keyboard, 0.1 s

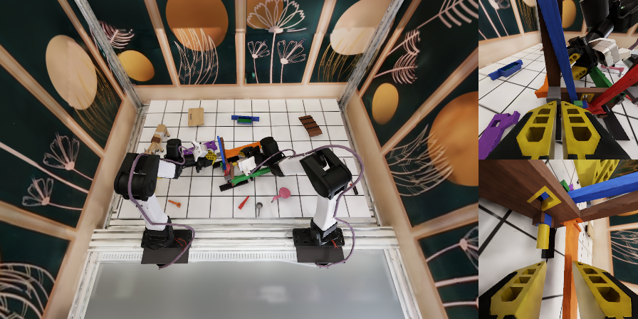R 3 890 535, -75 52 41, -24 -79 56, 34. L -124 857 517, 92 26 31, 32 0 -95, 3. Camera 951, -1 86 51, 100 1 0

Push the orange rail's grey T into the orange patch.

R> x1 L> x1
